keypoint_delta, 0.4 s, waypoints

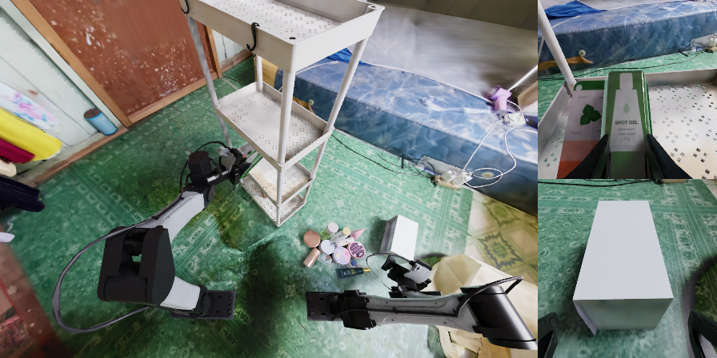R 555 809 83, 47 44 77, 86 -1 -52, 98. L -96 533 408, 72 25 64, 65 7 -76, 27. Camera 927, -1 85 53, 100 1 0

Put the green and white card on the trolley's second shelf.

R500500500504500498496500502 L501492503481495523516498481
